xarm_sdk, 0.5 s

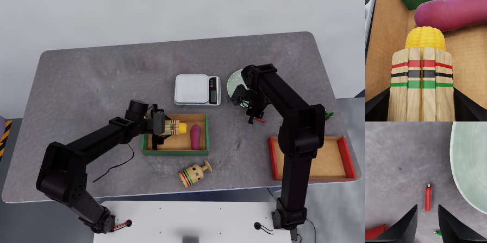R 390 -282 42, -12 -23 -96, 88 -48 1, 23. L 347 81 46, 25 -62 -74, -94 3 -34, 58. Camera 0 -14 878, 41 4 -91, -2 -100 -5
right.set_servo_cartesian([390.3, -282.1, 41.9, 179.6, 15.3, 61.3])
right.set_gripper_position(218)
left.set_servo_cartesian([347.2, 80.8, 46.3, -155.2, -35.4, -106.9])
left.set_gripper_position(559)

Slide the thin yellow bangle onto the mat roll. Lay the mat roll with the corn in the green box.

right.set_servo_cartesian([391.5, -282.1, 25.2, 179.7, 15.4, 60.3])
right.set_gripper_position(199)
left.set_servo_cartesian([347.2, 80.8, 46.3, -155.1, -35.4, -107.0])
left.set_gripper_position(439)
